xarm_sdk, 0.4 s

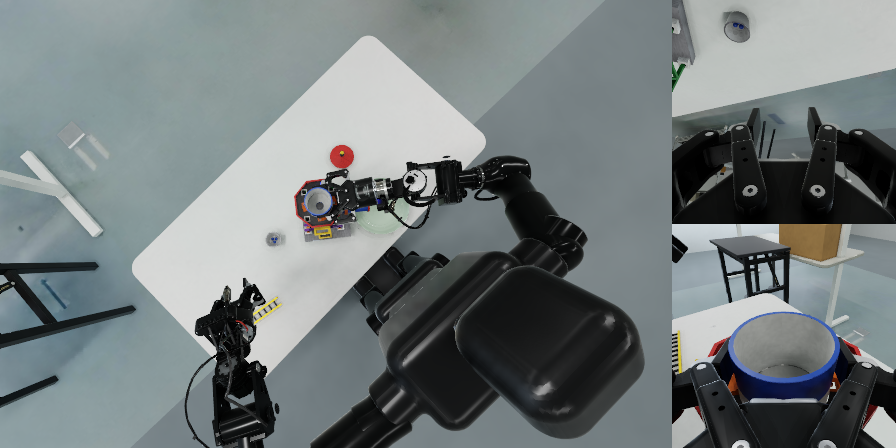R 426 25 256, 55 81 -22, 83 -56 0, 77. L 404 327 274, 60 -22 -77, 34 94 0, 47. Camera 274 85 1173, 8 -6 -99, -69 -73 -1
right.set_servo_cartesian([426.3, 24.8, 255.7, 179.2, -77.1, 56.8])
right.set_gripper_position(745)
left.set_servo_cartesian([403.8, 327.1, 273.7, -179.7, 39.8, 160.0])
left.set_gripper_position(453)

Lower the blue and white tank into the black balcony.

right.set_servo_cartesian([425.5, 24.5, 255.7, 177.9, -76.9, 69.8])
right.set_gripper_position(719)
left.set_servo_cartesian([403.7, 326.9, 273.8, -179.7, 39.7, 160.0])
left.set_gripper_position(464)
